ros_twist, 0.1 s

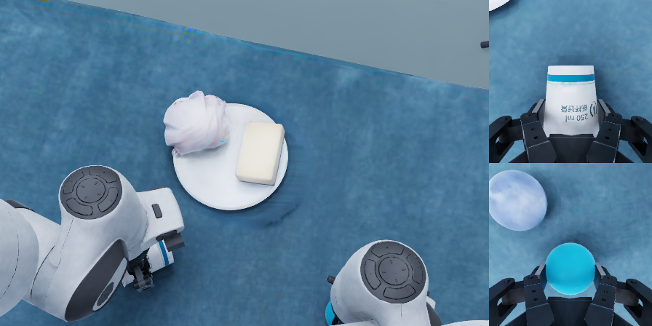R 291 -156 45, 0 0 -100, -96 26 0, 53. L 318 187 36, -1 0 -100, -85 -53 1, 59. Camera 141 -24 1003, 36 7 -93, 18 -98 0

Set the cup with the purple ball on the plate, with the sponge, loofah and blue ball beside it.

right_twist: {linear: {x: 0.000, y: 0.000, z: 0.000}, angular: {x: 0.00, y: 0.00, z: 0.00}}
right_gripper: {position: 0.085}
left_twist: {linear: {x: 0.051, y: 0.032, z: 0.098}, angular: {x: 0.00, y: 0.00, z: 0.00}}
left_gripper: {position: 0.019}
